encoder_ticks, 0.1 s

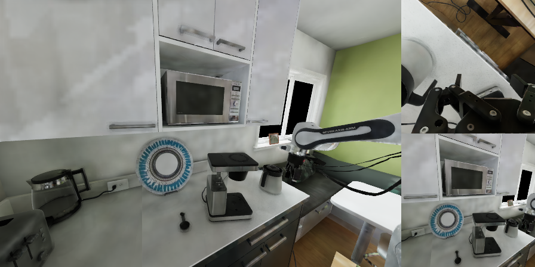R joints 4 -29 -29 -140 -7 114 -56, 372 -170 214, 3 12 -99, -59 81 8, 87. Camera 130 605 618, 83 -52 -21, -53 -85 2
2099,1719,1713,459,1970,3343,1415,87

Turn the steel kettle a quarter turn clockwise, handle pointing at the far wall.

2150,1807,1659,542,2009,3348,1279,87
